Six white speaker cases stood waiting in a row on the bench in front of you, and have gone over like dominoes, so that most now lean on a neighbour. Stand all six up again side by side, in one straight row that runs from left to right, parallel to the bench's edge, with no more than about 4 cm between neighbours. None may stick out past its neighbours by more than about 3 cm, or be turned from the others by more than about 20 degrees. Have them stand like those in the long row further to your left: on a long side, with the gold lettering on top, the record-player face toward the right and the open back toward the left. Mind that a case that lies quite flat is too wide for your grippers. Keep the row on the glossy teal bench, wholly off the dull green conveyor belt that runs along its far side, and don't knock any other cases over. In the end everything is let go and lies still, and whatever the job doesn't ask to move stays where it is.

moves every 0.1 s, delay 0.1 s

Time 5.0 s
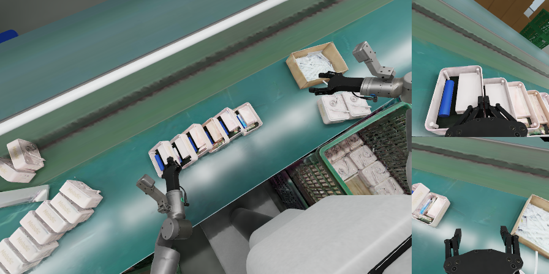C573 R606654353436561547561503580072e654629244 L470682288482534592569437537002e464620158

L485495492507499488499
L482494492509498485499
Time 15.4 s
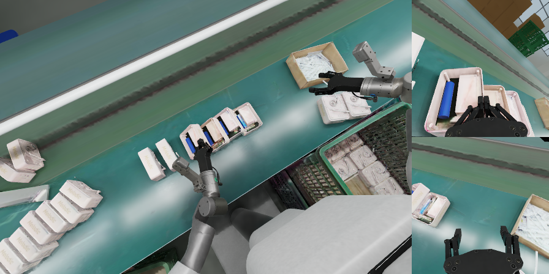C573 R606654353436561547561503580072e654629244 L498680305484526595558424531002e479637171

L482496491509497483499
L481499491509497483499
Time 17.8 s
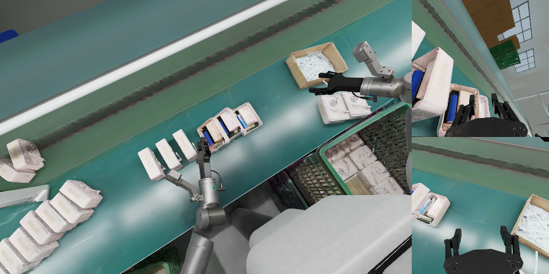C573 R606654353436561547561503580072e654629244 L504667304486519597541412523030e481637168

L531506520490502518500
L529515513489502518500
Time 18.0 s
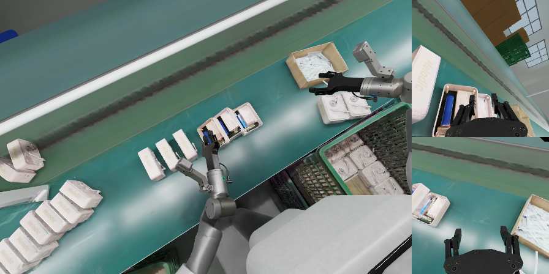C573 R606654353436561547561503580072e654629244 L508668308484522596550418527030e483639173

L526519510489502518500
L519519505491501515500
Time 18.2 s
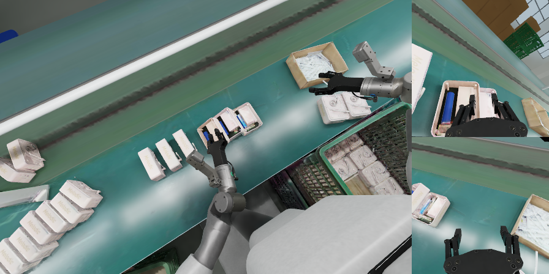C573 R606654353436561547561503580072e654629244 L515673310481530594564432535030e486642179

L512516501493501513500
L506510499496501507500
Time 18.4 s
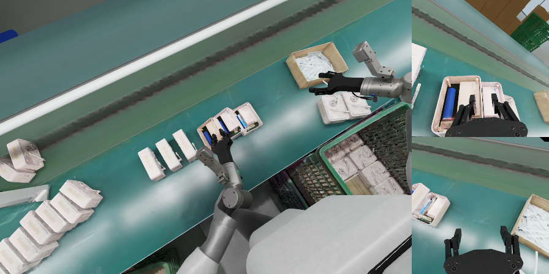C573 R606654353436561547561503580072e654629244 L517675311479532592569438537030e488643182

L503502500
hold
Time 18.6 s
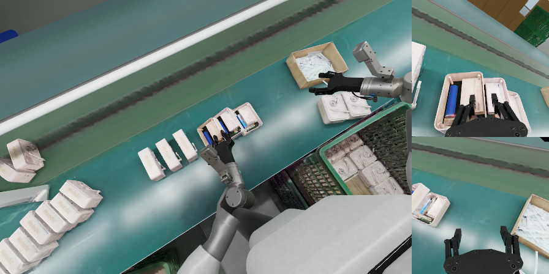C573 R606654353436561547561503580072e654629244 L518677310479533592572442538030e488644183

hold
L504506504
L508512507499500501500
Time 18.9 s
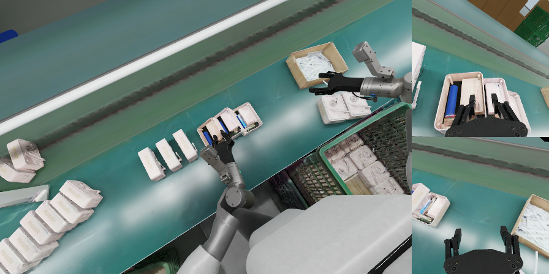C573 R606654353436561547561503580072e654629244 L518677311479533592572442538030e489644183

L508513507499500501493
L506510506500500500493
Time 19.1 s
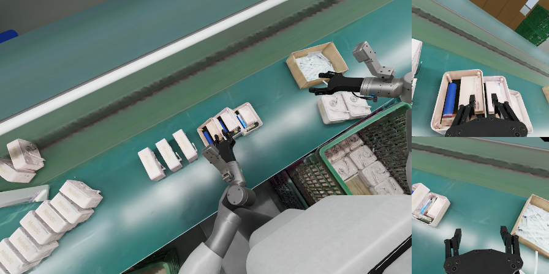C573 R606654353436561547561503580072e654629244 L520680312478534592572442538029e490645185

L504506504501500500481
L503503502500500500485
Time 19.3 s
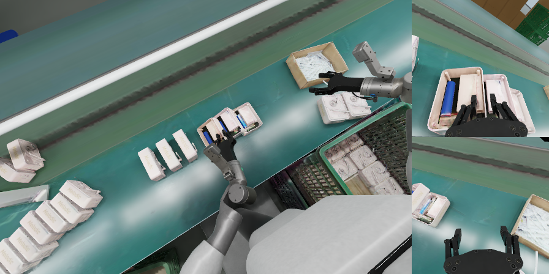C573 R606654353436561547561503580072e654629244 L521682313478533592572442538017e492645186

L502501501500500500483
L501500501500500499491
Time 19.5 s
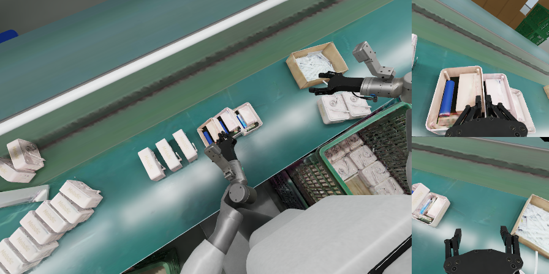C573 R606654353436561547561503580072e654629244 L521682313478533592572443538002e492645186

L499499500501500498500
L497498499502500497500
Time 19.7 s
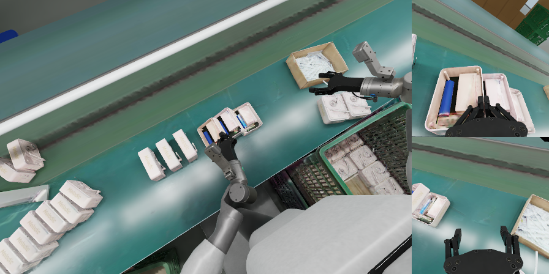C573 R606654353436561547561503580072e654629244 L521682314479533592572442538002e492645186

L493496496504499494500
L490494494505499490499
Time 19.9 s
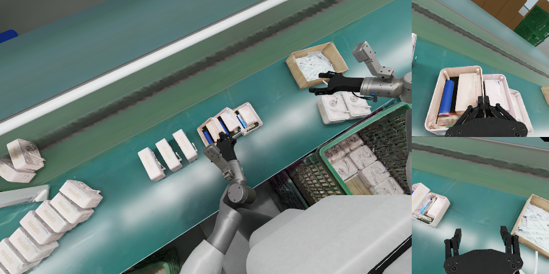C573 R606654353436561547561503580072e654629244 L520682313480532592570439537002e491645185

L486493494507499486499
L483493494508499484499
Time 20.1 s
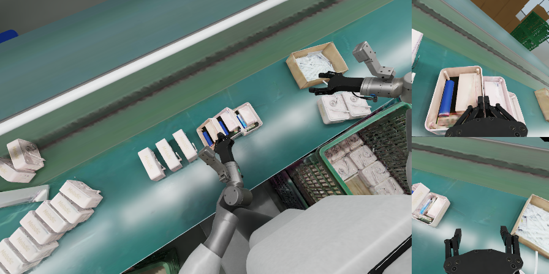C573 R606654353436561547561503580072e654629244 L518680312483529594562429533002e489644182

L480495494509498484499
L479495495509498483499
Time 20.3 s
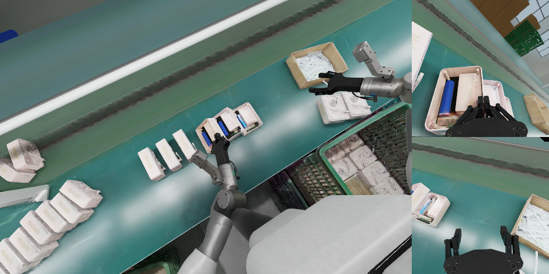C573 R606654353436561547561503580072e654629244 L514679311486525596552420528002e488643178

L479498495509498483499
L478499495510498484499
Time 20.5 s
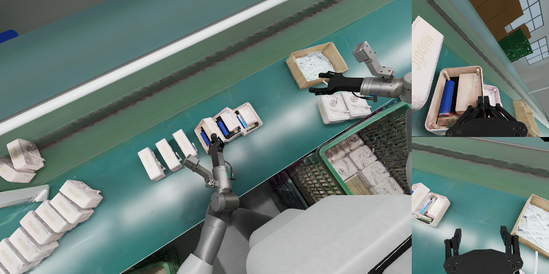C573 R606654353436561547561503580072e654629244 L511678311488520597541412523002e487642175

L479502494509498484499
L479504493509498483499
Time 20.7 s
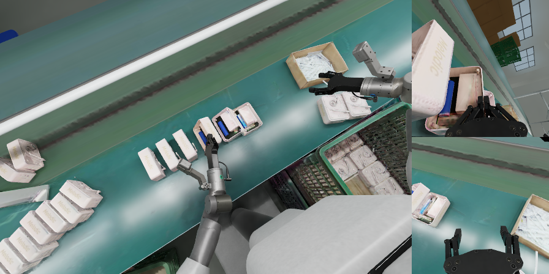C573 R606654353436561547561503580072e654629244 L507678310489514598529406517002e487641173

L483504494508498485499
L486506494507499488499
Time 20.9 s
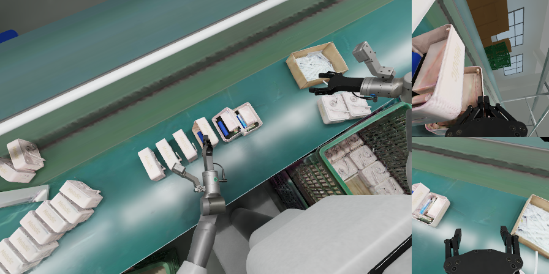C573 R606654353436561547561503580072e654629244 L503679308490509599518402511002e488641171

L491504495506500490499
L492504495504499492499
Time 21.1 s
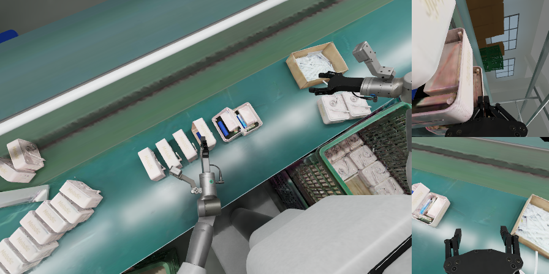C573 R606654353436561547561503580072e654629244 L502679308490505599511401507002e489641171

L496501497502499496516
L498500499501500499516
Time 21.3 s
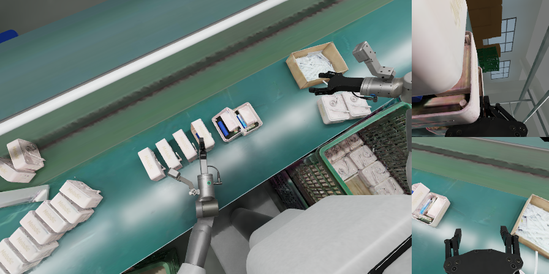C573 R606654353436561547561503580072e654629244 L500679307490503599506400504004e489641170

L498500498501500499525
L497501496500500500516
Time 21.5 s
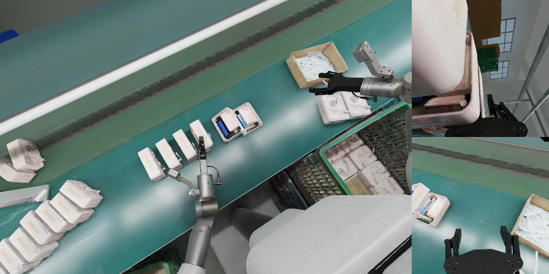C573 R606654353436561547561503580072e654629244 L500679307490502600506400503021e489641170

L499501486499500500509
L502500477
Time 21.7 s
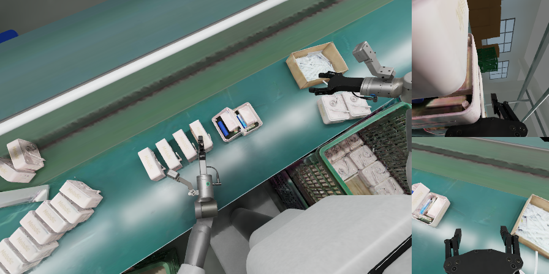C573 R606654353436561547561503580072e654629244 L500679306491503600506400503029e489641169

L505495469498500503500
L508490465497500506500
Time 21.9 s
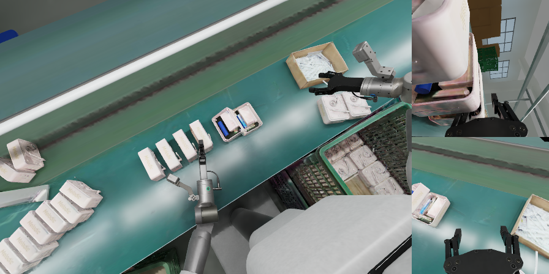C573 R606654353436561547561503580072e654629244 L500679301490503599507400504030e488639165

L523473491496501507500
L536459518495502508500
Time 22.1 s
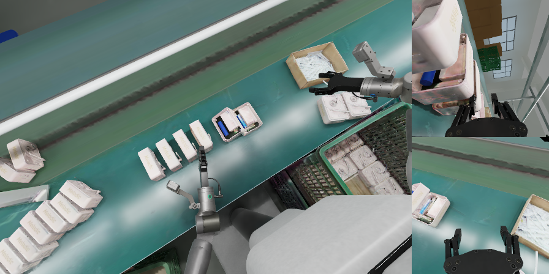C573 R606654353436561547561503580072e654629244 L502676295490506599513401508030e487636161

L538463541495503512500
L536481551491503516500
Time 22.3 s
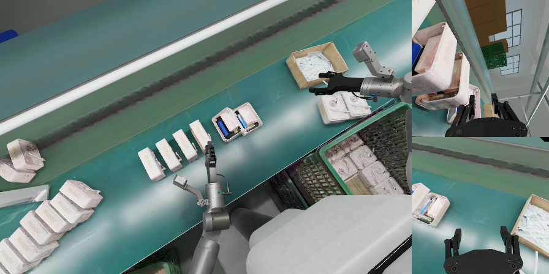C573 R606654353436561547561503580072e654629244 L512668303491512599524404514030e487639166

L535492546489503518500
L534495538489503519500
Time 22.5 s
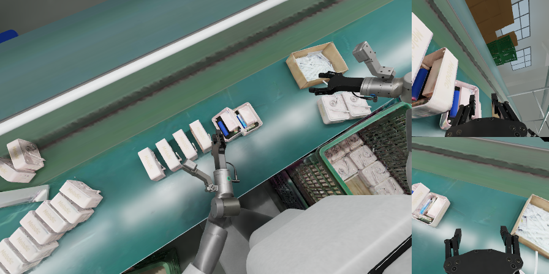C573 R606654353436561547561503580072e654629244 L517667310491518598534408520030e488642174

L533503527488503520500
L532506521488503519500
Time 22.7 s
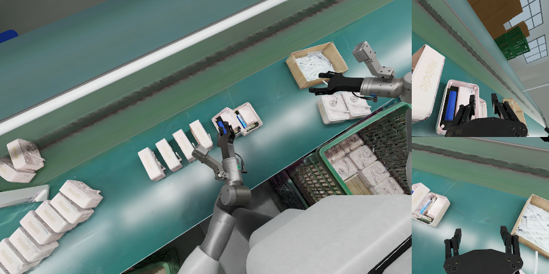C573 R606654353436561547561503580072e654629244 L525668318489528595551419529030e491645186

L529515515487503519500
L526519512488503520500
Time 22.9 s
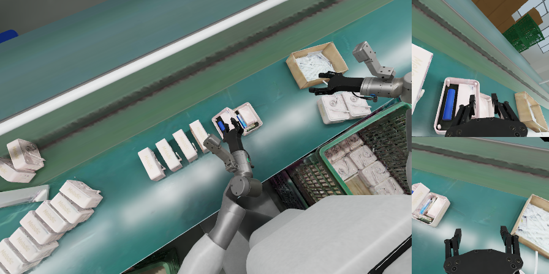C573 R606654353436561547561503580072e654629244 L531671321486535593562431536030e494646194

L518519506489502517500
L512517501491502514500
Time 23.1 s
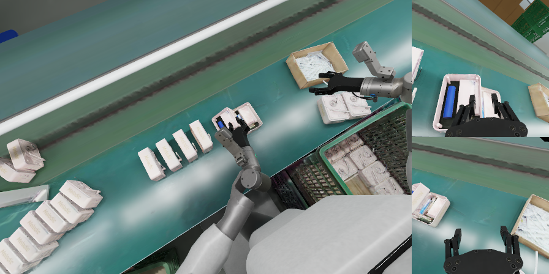C573 R606654353436561547561503580072e654629244 L535675323483541590572443540030e497646199

L505509500496501507500
L503502500
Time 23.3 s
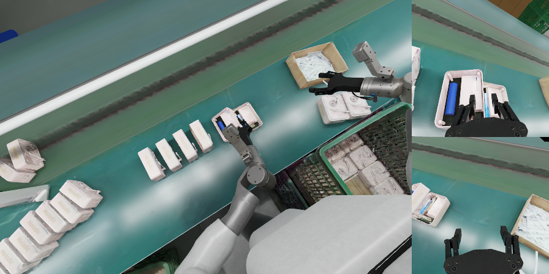C573 R606654353436561547561503580072e654629244 L536678323481543588575449541030e499646201

hold
hold
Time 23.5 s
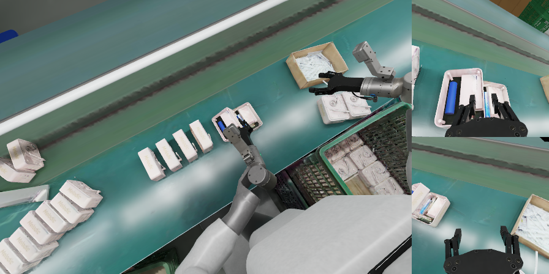C573 R606654353436561547561503580072e654629244 L536678323481543588575449542030e499646202

L503506503
L505513505499501500500
L506514504499502501492
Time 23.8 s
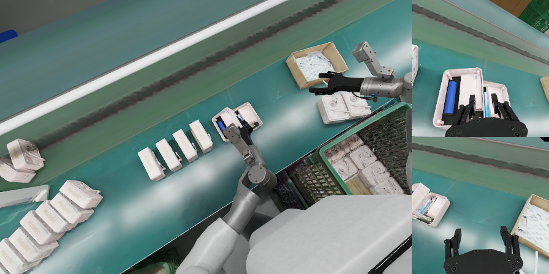C573 R606654353436561547561503580072e654629244 L537680324481544588576449541030e500646202

L506511504500501500493
L505507503500500500482
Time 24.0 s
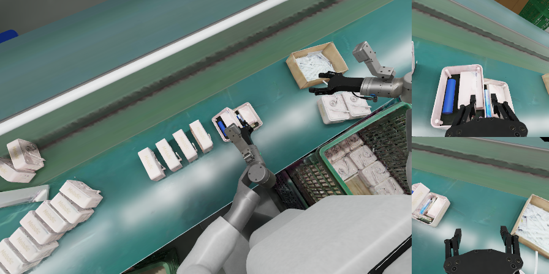C573 R606654353436561547561503580072e654629244 L538683324482544588576450541024e501646203

L503504502500500500485
L501501501501500500483e494498505
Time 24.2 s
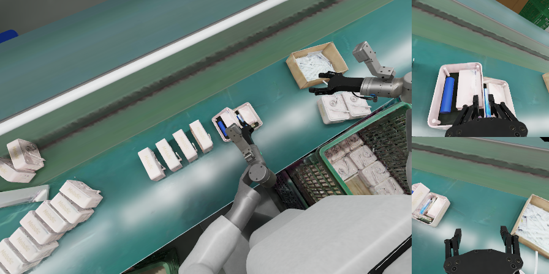C573 R606654353436561547561503580072e654629244 L538684325482544588576450541010e501646204

L500500500501500500491e493498506
L498499499501500499500
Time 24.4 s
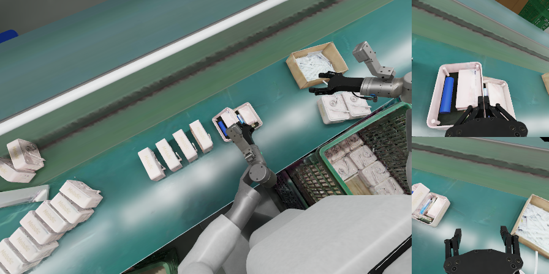C573 R606654353436561547561503580072e654629244 L539684325482543588576449540002e500646204

L497497499501500497500
L493495497504500493500
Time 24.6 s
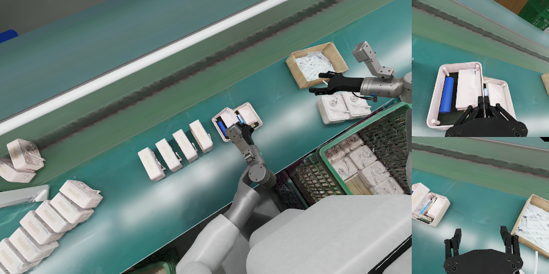C573 R606654353436561547561503580072e654629244 L538683325483543589575448540002e499646204

L490493495506500489499
L485493491507499485499
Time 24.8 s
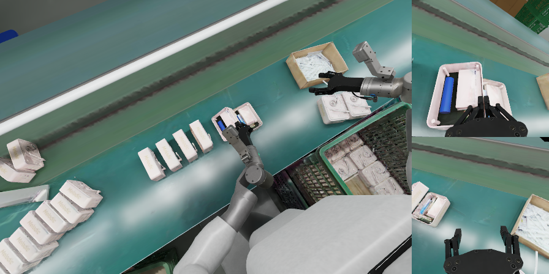C573 R606654353436561547561503580072e654629244 L536682324486540590571440537002e496646201

L483491491509498482499
L481494490510498481499
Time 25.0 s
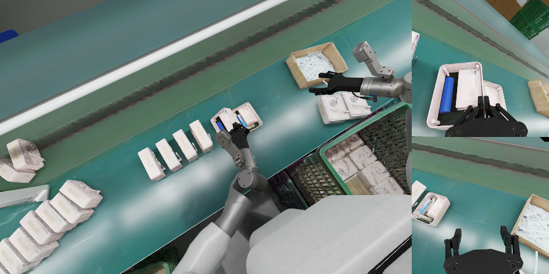C573 R606654353436561547561503580072e654629244 L533680322491536593562429534002e493646196

L482496490510498481499
L481498490510498482499
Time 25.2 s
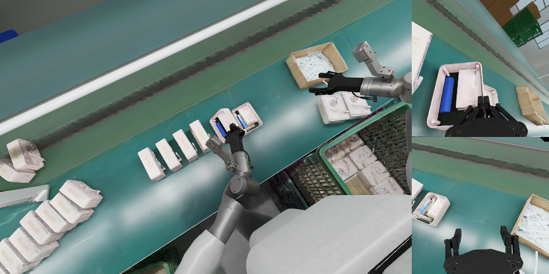C573 R606654353436561547561503580072e654629244 L530679320495529595550418528002e491645190

L481499489510498481499
L480501489510497481499
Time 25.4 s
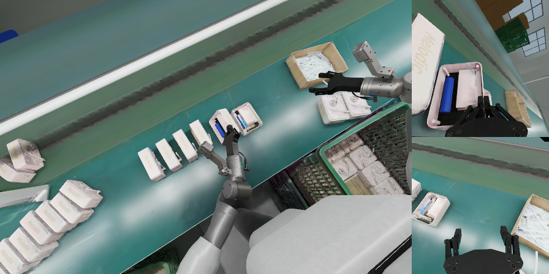C573 R606654353436561547561503580072e654629244 L528678319497524597541412523002e491645186

L480504489510497482499
L483505490509498484499
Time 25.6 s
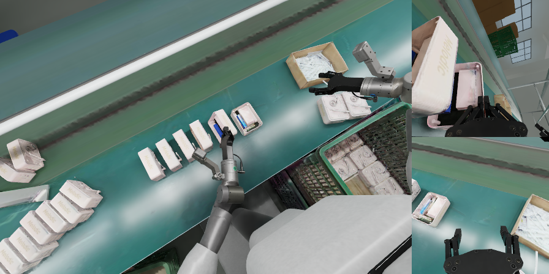C573 R606654353436561547561503580072e654629244 L524678317499514599524404514002e491644181

L485506491508499486499
L489505493506499490499
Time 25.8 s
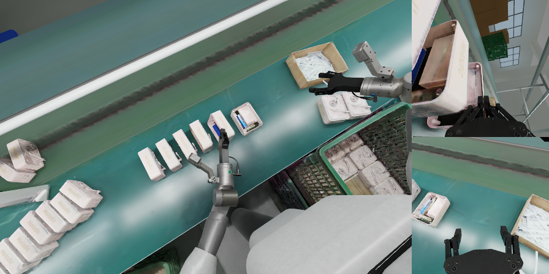C573 R606654353436561547561503580072e654629244 L521678316499509600516402509002e492644179

L491505495504499492499
L496502498503500495516
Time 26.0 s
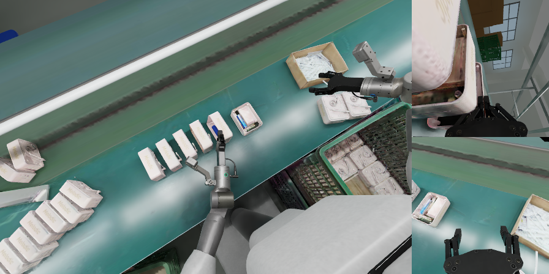C573 R606654353436561547561503580072e654629244 L519679314499505600509401505002e493644178

L498500499501500498516
L498500498500500499525
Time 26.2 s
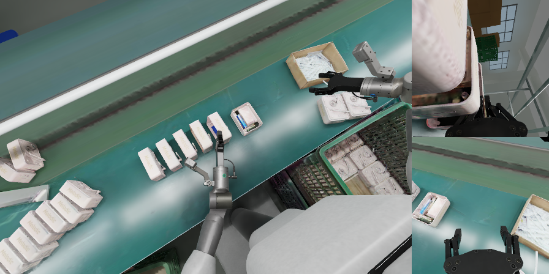C573 R606654353436561547561503580072e654629244 L519679314500504600506400504009e493644178

L497500496500500500516
L498500486500500500509
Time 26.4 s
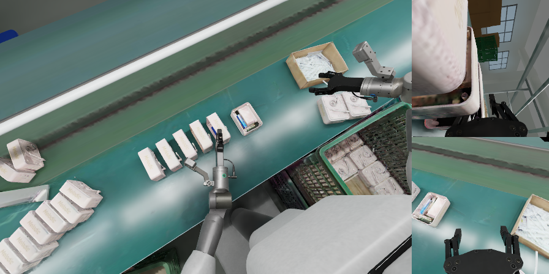C573 R606654353436561547561503580072e654629244 L518679314500504600506400504028e493644177

L499499477
L502495469498500503500
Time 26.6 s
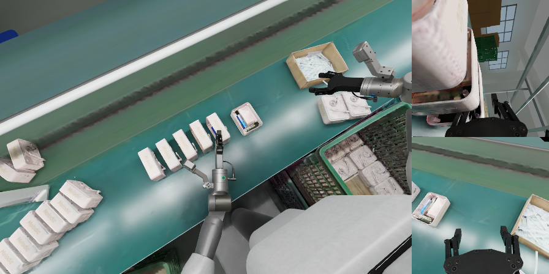C573 R606654353436561547561503580072e654629244 L518679309500503600506400503030e492643174

L505489465496500506500
L502467471493501512540
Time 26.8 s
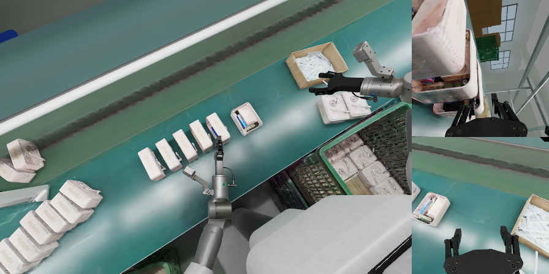C573 R606654353436561547561503580072e654629244 L518678305499505600510401505030e490641170

L497449480491502517540
L472451478492501518530
